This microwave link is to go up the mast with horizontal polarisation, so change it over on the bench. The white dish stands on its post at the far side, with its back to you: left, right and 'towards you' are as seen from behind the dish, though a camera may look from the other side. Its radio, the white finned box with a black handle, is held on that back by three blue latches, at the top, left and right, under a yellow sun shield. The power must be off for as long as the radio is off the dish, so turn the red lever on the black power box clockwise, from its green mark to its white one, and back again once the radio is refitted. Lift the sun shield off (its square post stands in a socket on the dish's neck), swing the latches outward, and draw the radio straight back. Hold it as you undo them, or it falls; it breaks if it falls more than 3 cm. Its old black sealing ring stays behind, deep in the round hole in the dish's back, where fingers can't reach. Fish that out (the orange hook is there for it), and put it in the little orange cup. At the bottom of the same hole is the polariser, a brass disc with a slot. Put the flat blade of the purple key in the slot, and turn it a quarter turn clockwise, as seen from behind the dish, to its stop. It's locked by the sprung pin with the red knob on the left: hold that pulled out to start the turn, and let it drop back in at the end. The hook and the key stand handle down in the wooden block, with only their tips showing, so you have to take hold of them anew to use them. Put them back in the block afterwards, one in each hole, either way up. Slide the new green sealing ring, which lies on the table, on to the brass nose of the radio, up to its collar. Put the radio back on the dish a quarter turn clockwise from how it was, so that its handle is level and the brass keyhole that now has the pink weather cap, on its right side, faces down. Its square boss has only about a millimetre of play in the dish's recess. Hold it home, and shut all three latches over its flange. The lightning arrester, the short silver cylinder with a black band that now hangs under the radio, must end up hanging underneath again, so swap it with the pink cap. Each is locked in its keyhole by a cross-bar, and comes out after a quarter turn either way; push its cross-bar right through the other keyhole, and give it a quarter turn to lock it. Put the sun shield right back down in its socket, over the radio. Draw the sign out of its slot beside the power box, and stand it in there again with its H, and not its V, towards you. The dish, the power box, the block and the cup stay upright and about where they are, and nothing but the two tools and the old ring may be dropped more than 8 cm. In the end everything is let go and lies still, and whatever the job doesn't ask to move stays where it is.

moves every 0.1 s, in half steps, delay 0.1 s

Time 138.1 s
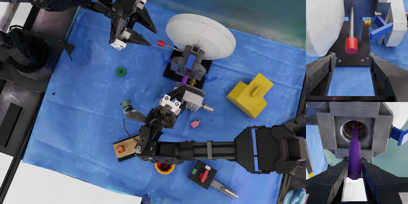C578 R518684299552508585502400508013 L496682333580550467462500407038

hold
hold
hold
hold
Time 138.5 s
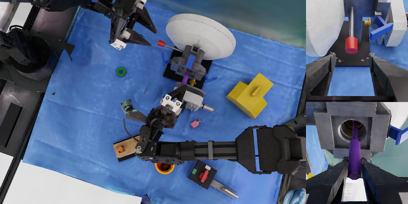C578 R518683299552508585503400508013 L496682333580550467462500407038

hold
R498502501 L515508495
R499504503 L526514490
R497502505 L529516487
R497504505 L522512485
R500504506 L519510488
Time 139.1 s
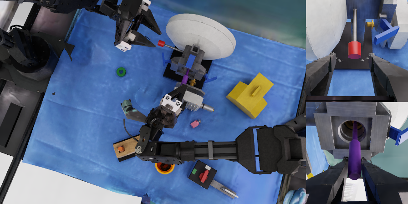C578 R518683300551508585503400508013 L500684333580550468463501407038

R500504508 L517508488
R501504510 L515510487
R501504510 L511506488
R504504513 L507502489
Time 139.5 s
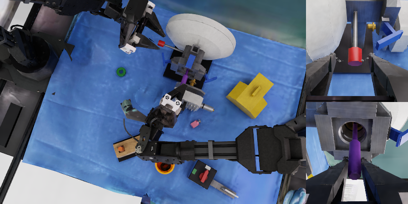C578 R518684300551508586503400508013 L502686332580551468463501407038

R507502515 L504500492
R507500515 L502500493
R505500517 L502500493
R504500513 L500498494
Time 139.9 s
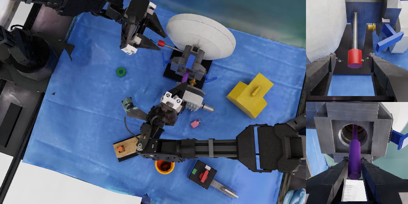C578 R518684302551508586503400508013 L503686332580550468463501407038

R503500510 L500498494
R504498507
R504500505
hold
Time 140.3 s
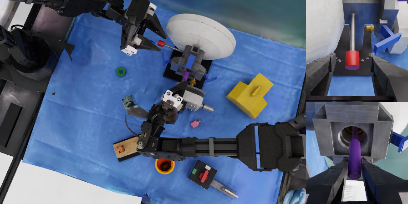C578 R519684303551508586503400508013 L503686331580550468462500407038

hold
hold
hold
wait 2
L500500500500498500462
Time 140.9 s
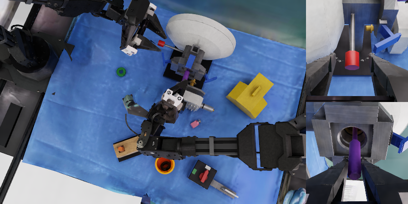C578 R519684303551508585503400508013 L503686331580550468462500407038

L500498500499500498462
L498498501499500498477
L498500501500500500486
L497500497500500500486
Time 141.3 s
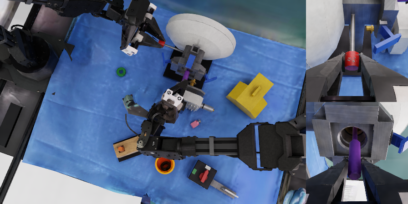C578 R519684303551508585503400508013 L503686331580550468463500407016

L498500501500500500486
L495498504
L490502503
L488500502
L486500502
L490500503
L492502500
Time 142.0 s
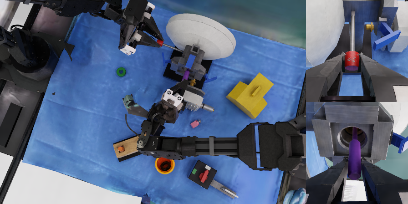C578 R519684303551508585503400508013 L502686331580550468463500407016

R500498500503500516490 L496500499
R502498499506502532490
R500496500509502541490
R500498500511502543490 L496502499
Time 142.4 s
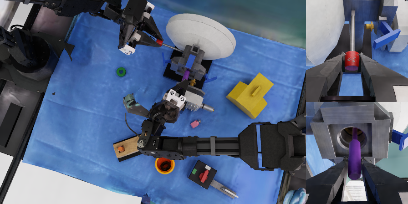C578 R519684303550513585518402504013 L502686332580550468463501407016

R500500500511502543490
R500500500511504543490
R499500498511504543490
R499500498513504542490
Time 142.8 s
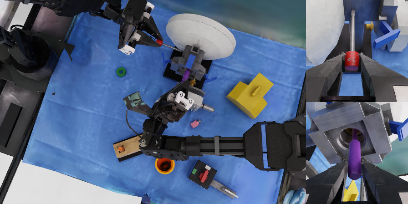C578 R519684303548518586545411494013 L502686332580550468463501407016

R499498498513504542490
R499498498513502542490
R499500498513502542490
R499500496512502540490
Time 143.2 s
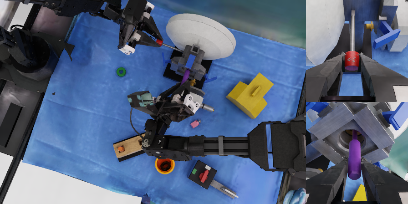C578 R519684303544523587567427485013 L502686332580550468463501407016

R497500499512504540490
R497498499513504542490
R499500498513502542490
R499498498512502540490
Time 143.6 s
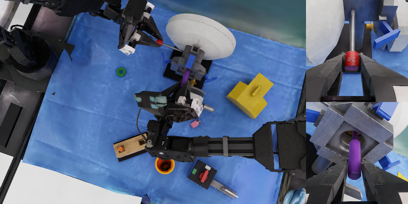C578 R519685303540526588583450477013 L502686332580550468463501407016

R497498499512502540490
R497498499512502540490
R497500497515502541490
R497500499514504540490
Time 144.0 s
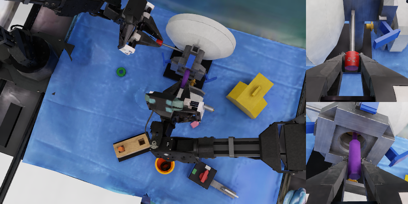C578 R519685303534528590593477472013 L502686332580550468463501407016

R497500499514502540490
R497498499514502540490
R499498498514502540490
R499500496514502540490
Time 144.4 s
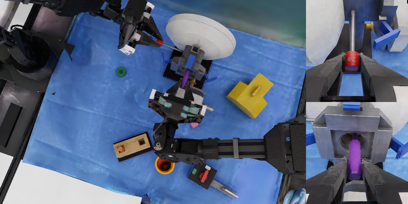C578 R518685304529528591595506468013 L502686332580550468463501407016

R499498498509500522490
R499500498502500508490
hold
hold
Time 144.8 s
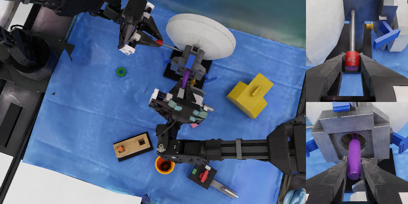C578 R518685304527528592593516468013 L502686332580550468463501407016

hold
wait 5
L498500501500500500524
L496500499500500500524
L498500501500500500518
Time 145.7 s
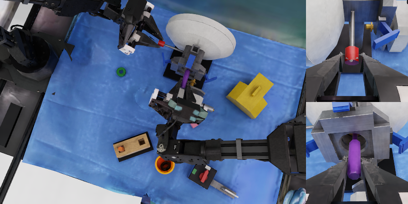C578 R518685304527528592593516468013 L501685331581549468462501407036

L499508503
L499508504
L501508502
R500500500501500496490 L478492511
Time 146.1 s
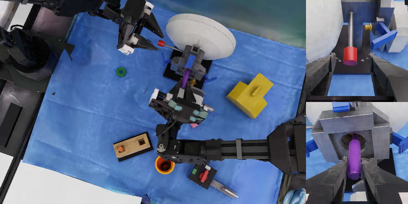C578 R518685304527528592593516468013 L501685331581550468462501407038

R500500500500500492490 L456476520
R498500492500500494490 L464476518
R493500485 L482488510
R488504474 L495498497
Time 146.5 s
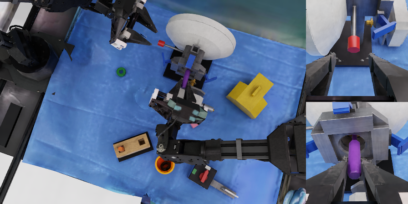C578 R519684303528528592593515467013 L496682334581550468463501407038

R484508467 L499500496
R475512445
R466514431
R464514423497496490490 L501500496
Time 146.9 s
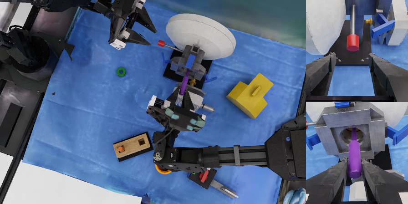C578 R516683295529528592593515466013 L496682334581550468463501407038

R464514425495494489490
R469510447476482463490
R473508467459470437490
R476504482452460425490
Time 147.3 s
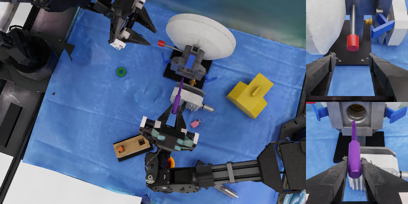C578 R511683284527534590596490475013 L496682334581550468463501407038

R474498485448454426490
R474490485448448428490
R475484487449446432490
R476484489453440435490
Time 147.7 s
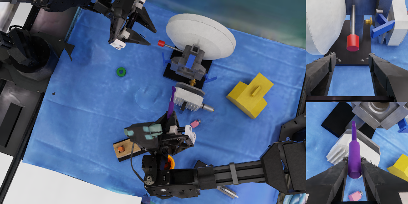C578 R508683280522550584584446510013 L496682334581550468463501407038

R477484493453438437490
R476484491456432440490
R474484491457430444490
R472482490461424447490
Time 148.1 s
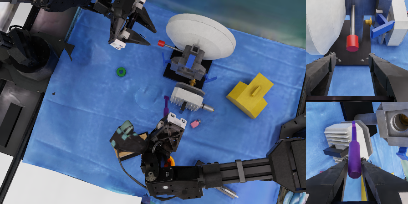C578 R504682276515568572532428561013 L496682334581550468463501407038

R474484489463422449490
R474482489466418452490
R474482489467416456490
R472482490469412460490
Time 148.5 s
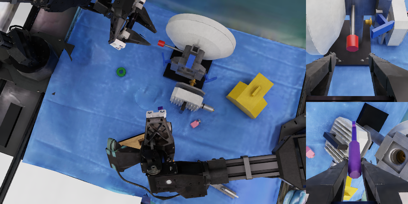C578 R501680273508580560469445577013 L496682334581550468463501407038

R471482488471410461490
R471480488475408466490
R471480488476406470490
R471480488479404473490
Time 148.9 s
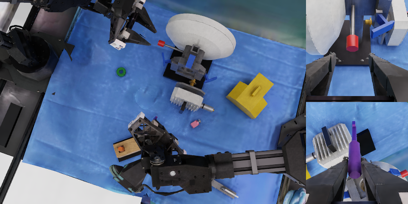C578 R498678269500588547417474550013 L496682334581550468463501407038

R471482488482402474490
R471484486483400478490
R472482486486398481490
R471480486488398487490
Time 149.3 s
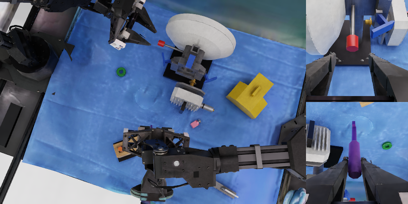C578 R494676266492594533401495490013 L496682334581550468463501407038

R471482486491398490490
R472482484493396492490
R471484486494394495490
R471496488495410497490
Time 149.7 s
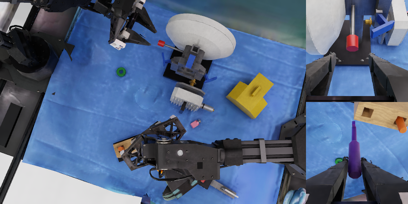C578 R491675262484597519430502429013 L496682334581550468463501407038

R470510492495426497490
R474528498497458497490
R476552503498484492490
R481546506498496494490
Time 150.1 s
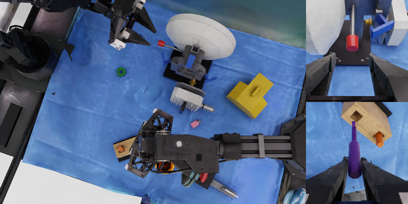C578 R488677260482598511456502410013 L496682334581550468463501407038

R485528507
R487516506
R488512508
R490514507
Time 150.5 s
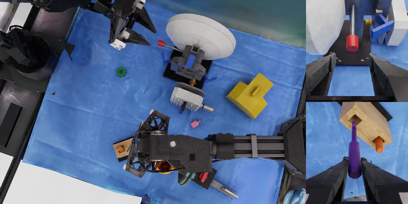C578 R488679260484598510456502410013 L496682334581550468463501407038

R492508507
R495504506
R497502503
hold
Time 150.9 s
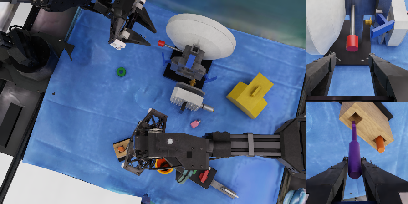C578 R486680261483598510456502410013 L496682334581550468463501407038

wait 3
R502500499494504494490
R502502499486510488490
R505500503489508491490
R503500503494506495490
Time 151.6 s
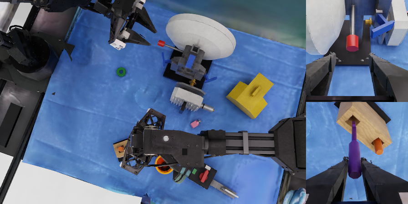C578 R487681261488599505454499411013 L496682334581550468463501407038

hold
hold
R503498497
hold
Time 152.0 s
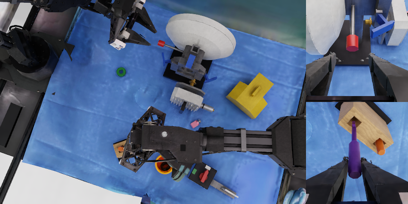C578 R487680261488599505453499412013 L496682334581550468463501407038

hold
hold
hold
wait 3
R499500498 L471514494528524502516
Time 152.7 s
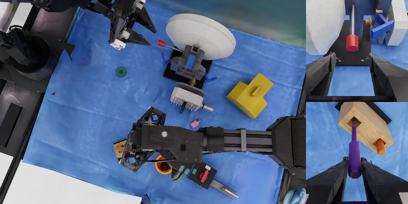C578 R487680261488599505453499412013 L496682334581550468463501407038

R499500498 L445530490553550502517
R499510498 L427540489568566504509
R499518498 L424544492569570506500
R499534498 L424544490566572509500
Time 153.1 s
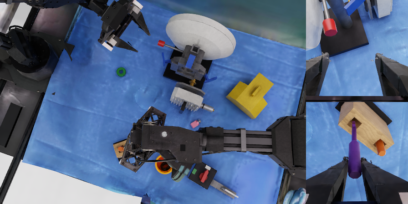C578 R487682261489599505453499412013 L485687331567564461432530433054

R499544498 L426546490562574510500
R501550497 L432546490557578514500
R501550497 L439546486551580516500
R499540498 L452542486547582515500
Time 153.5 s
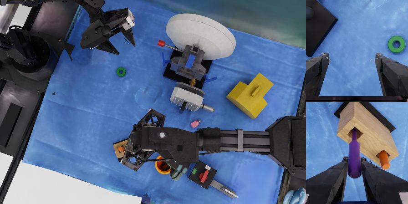C578 R487690261489599504452499412013 L474694329546580461411540477054

R499532496 L462546487541584519500
R499528496 L477548488536584520500
R498528494 L490548488534584523500
R499536496 L502548487532586522500
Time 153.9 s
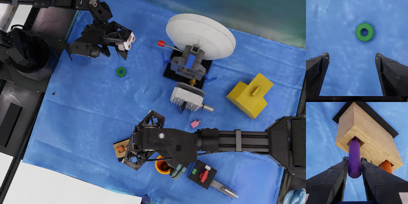C578 R487696261488599504452498412013 L467702326516592466410528534054

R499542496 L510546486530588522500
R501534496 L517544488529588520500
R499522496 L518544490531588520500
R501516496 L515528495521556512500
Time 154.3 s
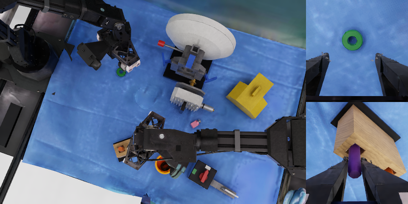C578 R487700261487599504452498412013 L469712323485598485444504583054

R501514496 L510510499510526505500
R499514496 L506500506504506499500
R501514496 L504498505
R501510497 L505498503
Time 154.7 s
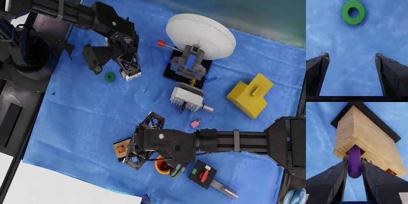C578 R487701261488599504452498412013 L469714323481598490453500588054

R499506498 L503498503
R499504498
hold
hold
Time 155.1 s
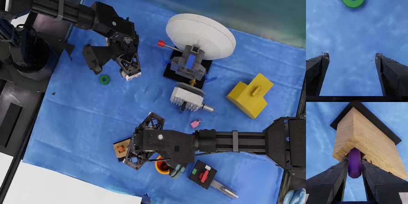C578 R487702261488599505453498412013 L469714323482598491454500589054

hold
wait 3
R499498498501500502524 L471500486500484500500
R500498500501500502524 L441500472499470503500
R499498498501500502518 L419504462499462503500
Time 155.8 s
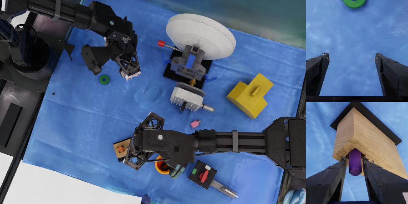C578 R487702261488599505453499412033 L466713322484598490446500584054

R501496497 L409506455499462503500
R505462496 L436508470499476503500
R510426497499500503500 L464508484499490504500
R515422500479522515500 L482508495499496504500
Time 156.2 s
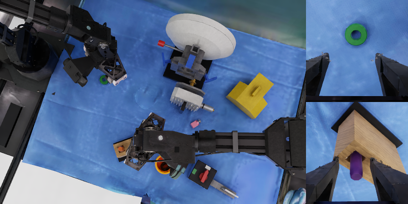C578 R488700261490599505453500412035 L457712316487598487434501575054

R517434501462544526500 L487508498
R523460514451562530500 L487510498
R525474526445572532500 L487510498
R527482525442580530500 L491506499
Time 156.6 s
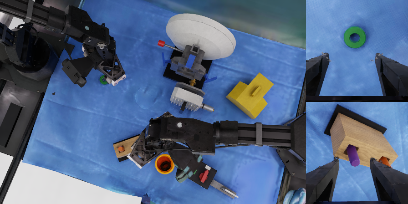C578 R492692260473595485430470435035 L456713316486598487434501575054

R526480521442584530500 L494506500
R526482517444586528500 L496502499
R527484519445588525500
R525486519449586524500
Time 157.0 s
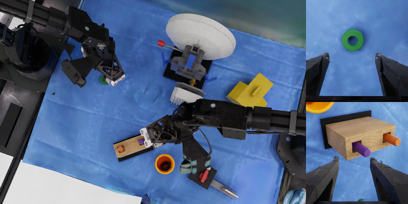C578 R497690261448582476417444491035 L455713316486598486433500574054

R526488523450584522500
R524492524454582521500
R525492526454582521500
R522496523455580518500
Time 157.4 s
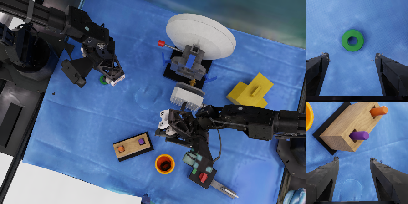C578 R501688264430570485431439539035 L455713316485598486433500574054

R519498515455580518500
R524504518457584517500
R532510523455590516500
R537518532454596514500
